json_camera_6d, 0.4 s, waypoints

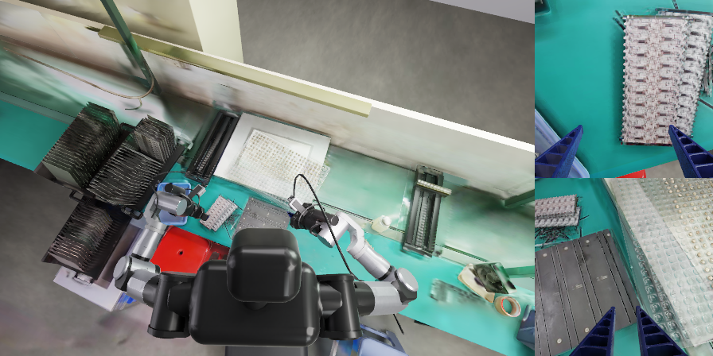R 99 141 1197, -53 -16 83, 65 -71 28, 22. L -311 157 1299, 25 19 95, 83 47 -31, 87. Camera 1330, -1 -38 -93
{"right": {"position": [0.099, 0.141, 1.197], "rotation": [-0.543, -0.690, -0.479, 0.650, -0.706, 0.280], "gripper": 0.022}, "left": {"position": [-0.311, 0.157, 1.299], "rotation": [0.506, -0.862, 0.040, 0.825, 0.470, -0.313], "gripper": 0.087}}

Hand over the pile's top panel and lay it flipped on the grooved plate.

{"right": {"position": [0.099, 0.141, 1.197], "rotation": [-0.543, -0.689, -0.480, 0.650, -0.707, 0.279], "gripper": 0.023}, "left": {"position": [-0.281, 0.164, 1.311], "rotation": [0.518, -0.854, 0.047, 0.814, 0.476, -0.333], "gripper": 0.087}}
